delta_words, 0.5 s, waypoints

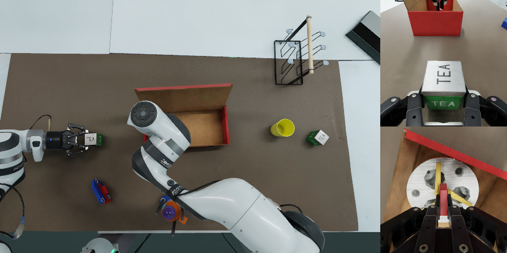R -102 812 100, 0 100 -1, -43 1 91, 13. L -405 847 65, 89 45 6, 7 0 -100, 50. Camera 882, 2 99 15, 100 -2 0

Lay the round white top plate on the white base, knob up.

R left 1 down 5 away 2 cw 1 open 23 L away 2 tipleft 1 open 22
